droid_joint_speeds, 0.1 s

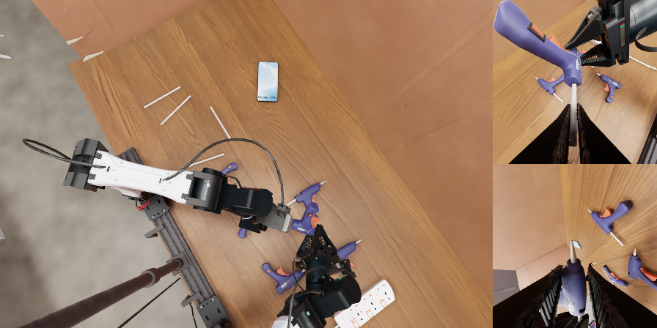R joints 1 82 51 -11 -44 82, 373 -131 191, 54 70 -47, -57 -10 -81, 30. L joints -43 84 70 -32 5 5, 298 -44 218, 44 -54 -72, -77 -64 2, 6. Camera 218 -18 999, 11 17 -98, 85 -52 1

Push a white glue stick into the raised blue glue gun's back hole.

[0.00, 0.00, 0.00, 0.00, -0.01, 0.00, 1.00, 0.02, 0.05, 0.03, 0.02, 0.01, 0.01, 0.97]
